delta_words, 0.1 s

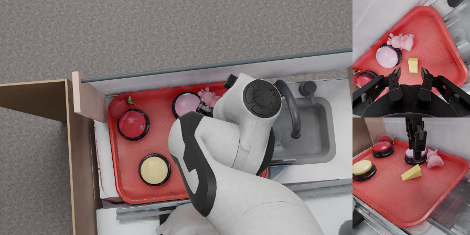R 90 959 66, -15 99 -7, 86 10 -50, 50. Camera 1112, -1 100 9, 100 1 0

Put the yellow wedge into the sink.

R left 2 down 4 near 2 tipaway 0 close 1
